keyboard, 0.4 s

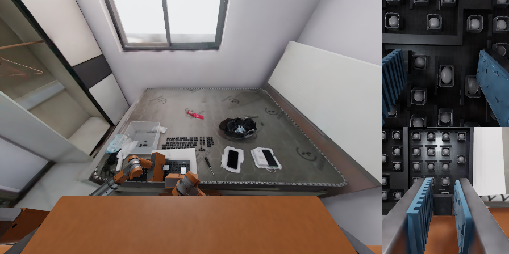R -43 687 237, 1 86 52, 100 0 -1, 15. L -157 742 288, 43 89 17, 1 19 -98, 50. Base. Camera 877, 0 73 69, 100 0 0

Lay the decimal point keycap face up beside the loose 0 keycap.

R> d14 f1 w37 e1 l1 x15
